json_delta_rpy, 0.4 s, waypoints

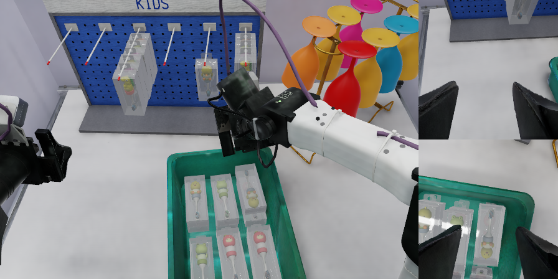R 358 -47 174, 64 15 -75, 26 -97 3, 62. L 267 327 274, 96 -10 -25, -11 -99 1, 66. Camera -122 -4 751, 65 5 -76, 2 -100 -4

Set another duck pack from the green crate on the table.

{"right": {"position": {"x": -30.9, "y": -11.8, "z": -31.0}, "rotation": {"roll": -4.9, "pitch": 22.7, "yaw": -6.9}, "grip": 0.70}, "left": {"position": {"x": 0.1, "y": 0.0, "z": 0.2}}}
